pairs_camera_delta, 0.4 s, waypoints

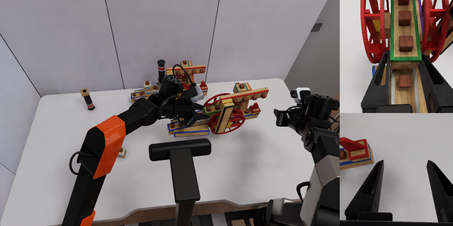R 397 -6 820, 0 -32 95, 100 1 1, 52. L 125 -1 825, 86 11 51, 23 80 -55, 31. Camera 830, 0 -62 -78

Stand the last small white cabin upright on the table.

R: position x=+82 y=+50 z=-48 rotation rx=+0.6 ry=+14.4 rz=+17.8 | L: position x=+37 y=+62 z=+46 rotation rx=-4.5 ry=+3.3 rz=+5.7 grip=-31
